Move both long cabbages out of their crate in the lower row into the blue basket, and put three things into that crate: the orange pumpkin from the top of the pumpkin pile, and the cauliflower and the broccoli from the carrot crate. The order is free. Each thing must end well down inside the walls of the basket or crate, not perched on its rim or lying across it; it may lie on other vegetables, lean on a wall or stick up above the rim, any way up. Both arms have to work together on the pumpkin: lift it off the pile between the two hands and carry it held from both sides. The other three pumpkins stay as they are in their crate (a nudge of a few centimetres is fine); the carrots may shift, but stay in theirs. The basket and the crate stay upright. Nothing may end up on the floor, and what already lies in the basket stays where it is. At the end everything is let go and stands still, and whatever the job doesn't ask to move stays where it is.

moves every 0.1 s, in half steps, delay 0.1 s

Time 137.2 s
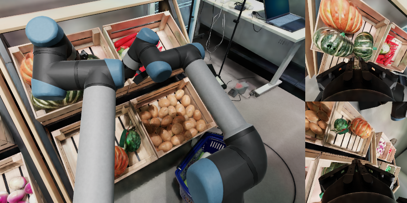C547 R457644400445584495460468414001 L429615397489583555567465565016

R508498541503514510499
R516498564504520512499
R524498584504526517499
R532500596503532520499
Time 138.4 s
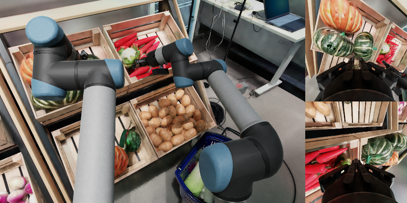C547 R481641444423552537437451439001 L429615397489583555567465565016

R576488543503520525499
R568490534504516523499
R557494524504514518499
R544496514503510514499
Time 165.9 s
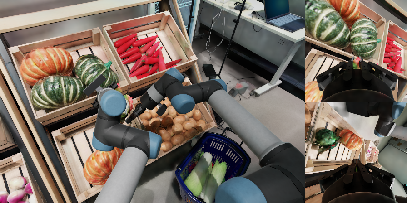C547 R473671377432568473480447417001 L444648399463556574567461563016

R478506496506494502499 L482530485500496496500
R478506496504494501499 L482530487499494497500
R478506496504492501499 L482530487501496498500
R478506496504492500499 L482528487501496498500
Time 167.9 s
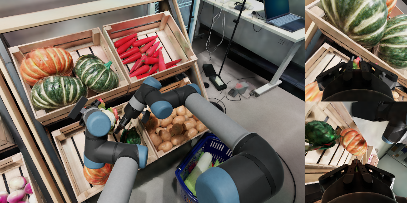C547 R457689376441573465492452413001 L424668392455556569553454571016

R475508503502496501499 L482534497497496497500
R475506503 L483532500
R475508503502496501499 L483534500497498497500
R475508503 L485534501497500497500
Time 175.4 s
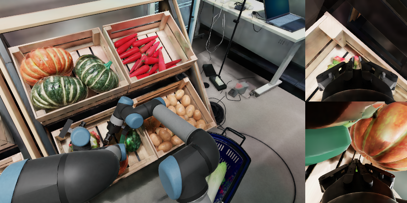C547 R434736380455575451492442419001 L396720397458571556541459582016

R509482504 L501484496
R513470505 L506476489
R519452507 L514460480
R522444508 L517452477
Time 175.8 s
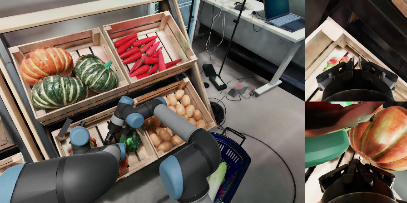C547 R435733380455575451492442419001 L396716395458571556541459582016

R531424508 L525436467
R538408508 L527426461
R546392496 L531412452
R549388484 L531406447
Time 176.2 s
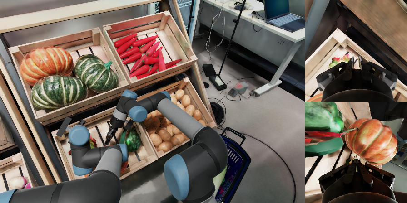C547 R441719381455575451492442419001 L401704389458571556541459582016

R550388463 L532402444
R548394452 L530400443
R548400441502500501520 L528400442502500501517
R548400441502500501520 L527398444502500501517
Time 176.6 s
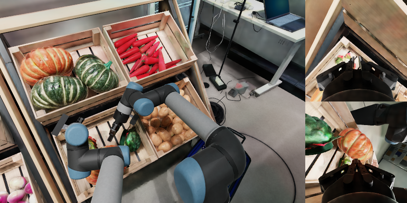C547 R449701372455575451492442419002 L406687378458571556541459582017

R549402439502500501540 L527398444502500501534
R550402440500502500527 L527396444502500501522
R550402440500502500540 L527396444502500501535
R550402442500502500530 L527396444502500501523
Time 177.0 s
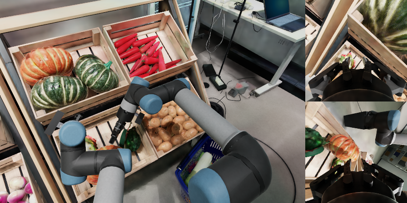C547 R457684361455575451492442419044 L411669368458571557541459582051

R549402439502500501540 L527394444502500501534
R549404439502500501527 L526396443502500501524
R532436461502500501519 L518432464502500501518
R516470485500502500506 L508468484503500499508
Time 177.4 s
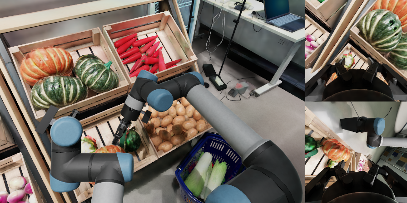C547 R465668350455575451492442419085 L416652358458571557541459581085

R504496501 L500496500
R504498501
R504498501
R504498501
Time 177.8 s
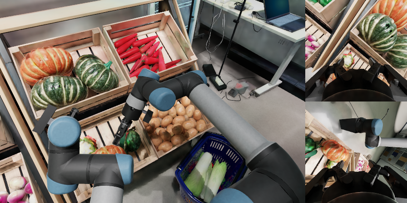C547 R465668350455575451491442419085 L416652358458571557541458581085

R502496501
hold
hold
hold
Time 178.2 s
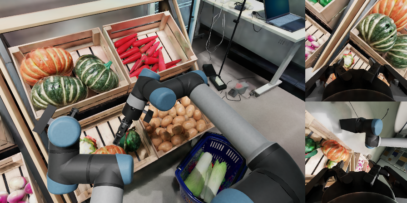C547 R465667351455575451491442419085 L416652358458571557541458581085

hold
hold
hold
hold
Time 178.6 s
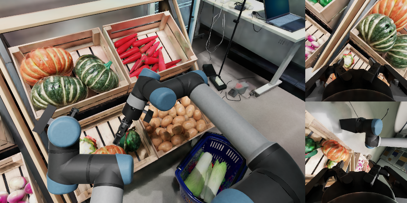C547 R465667351455575451491442419085 L416651358458571557541458581085

hold
hold
hold
hold
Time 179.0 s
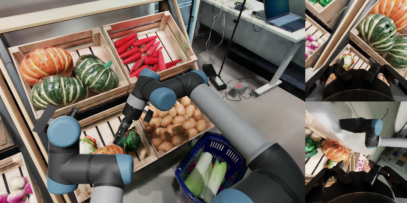C547 R465667351455575452491442419085 L416651358458570557541458581085

done
